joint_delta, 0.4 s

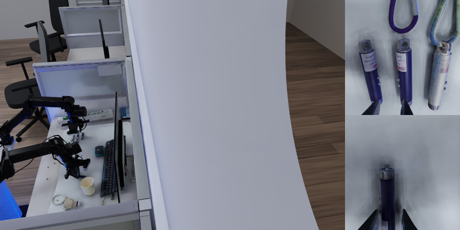R joints 20 144 141 -73 9 33, 515 -138 70, 24 -7 -97, -24 -97 2, 23. L joints -9 139 140 -84 -5 80, 489 231 90, 7 5 -100, -100 0 -7, 22. Camera 874 -1278 1305, 13 79 -60, 99 -16 0

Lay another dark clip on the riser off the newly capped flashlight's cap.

R500489466531502502501 L459343248588507490501
